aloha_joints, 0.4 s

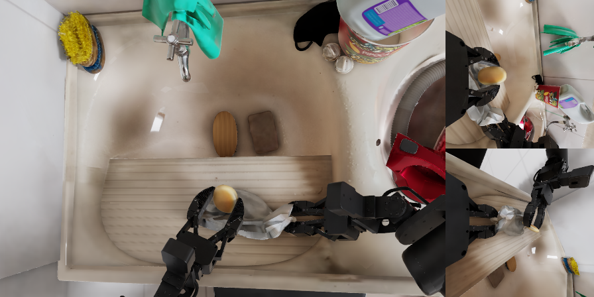R joints 4 -38 31 -122 -13 38 53, 234 8 -16, -10 84 -53, 94 -9 -32, 15. L joints 52 27 -8 -144 13 23 5, 277 131 26, 79 -34 -51, -36 -93 7, 54. Camera 299 -1 850, 10 17 -98, 2 -99 -16
[0.912, 0.465, -0.140, -2.517, 0.235, 0.409, 0.089, 0.51, 0.071, -0.661, 0.538, -2.130, -0.222, 0.659, 0.933, 0.14]

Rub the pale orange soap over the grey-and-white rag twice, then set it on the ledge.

[0.930, 0.474, -0.091, -2.476, 0.248, 0.363, 0.066, 0.12, 0.071, -0.661, 0.538, -2.130, -0.222, 0.659, 0.933, 0.13]
